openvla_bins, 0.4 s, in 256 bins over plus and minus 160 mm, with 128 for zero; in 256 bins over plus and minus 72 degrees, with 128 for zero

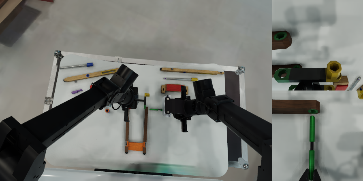R 135 79 740, -57 16 80, 4 -97 22, 6. L 2 38 716, 39 19 90, 6 -98 19, 7. Camera 759, 0 -22 -98

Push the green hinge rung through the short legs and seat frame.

128 128 128 128 128 128 0 128 130 137 128 129 128 0
